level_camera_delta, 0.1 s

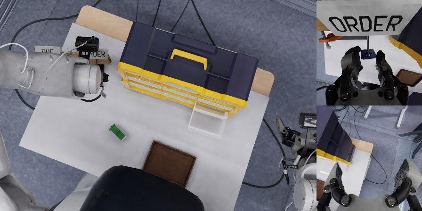R 399 1055 121, 7 56 83, 100 0 -8, 120. L -205 1211 284, 1 97 26, 100 0 -5, 32. Camera 1376, 0 99 15, 100 0 0

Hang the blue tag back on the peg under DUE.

L500499494500500500468
